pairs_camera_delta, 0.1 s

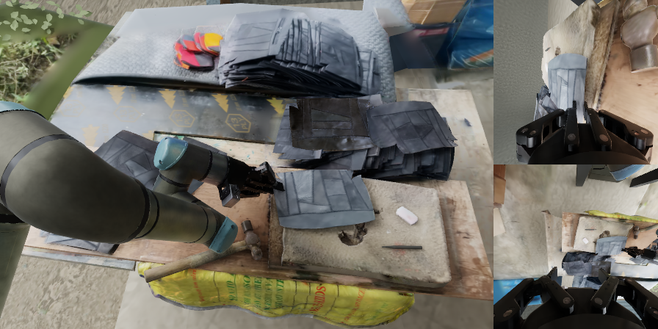R 461 -18 567, 2 18 98, -100 -1 2, 88. L 76 61 986, 81 28 51, -57 56 60, 16. Camera 854, -2 -62 -78

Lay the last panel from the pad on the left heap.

L: position x=+1 y=-7 z=-9 rotation rx=+0.0 ry=-0.1 rz=+0.0 grip=-16
